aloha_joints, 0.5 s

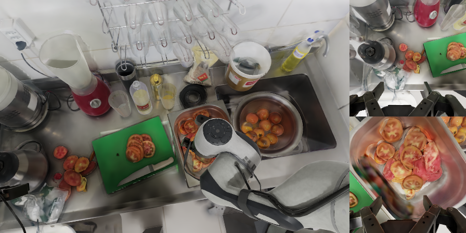R joints 60 -1 -22 -147 -4 148 70, 372 -25 367, 6 -1 -100, -49 -87 -2, 88. L joints 28 -39 14 -151 0 124 40, 313 552 567, 26 -1 -97, 0 -100 1, 88. Camera 222 97 1207, 35 -5 -94, -16 -99 0
[0.482, -0.688, 0.250, -2.637, -0.001, 2.157, 0.691, 1.00, 1.040, -0.016, -0.382, -2.561, -0.066, 2.584, 1.224, 1.00]

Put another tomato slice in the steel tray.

[0.482, -0.688, 0.250, -2.637, -0.001, 2.157, 0.691, 0.99, 1.206, 0.305, -0.290, -2.088, -0.238, 2.348, 1.998, 1.00]
